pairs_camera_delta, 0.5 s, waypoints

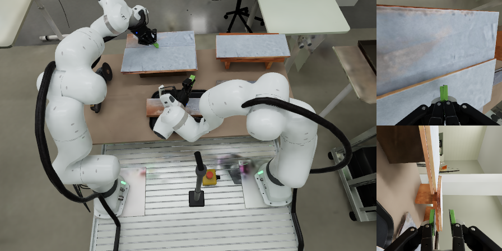R 21 -233 1119, 43 -80 41, 0 -46 -89, 29. L -174 -438 1201, 54 33 77, 84 -26 -48, 0. Camera 1069, -2 -42 -91

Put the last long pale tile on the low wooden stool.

R: position x=-78 y=+10 z=+12 rotation rx=+0.4 ry=+0.4 rz=+0.1 grip=-1 | L: position x=+8 y=-33 z=+21 rotation rx=-0.6 ry=-1.1 rz=+1.3 grip=-1
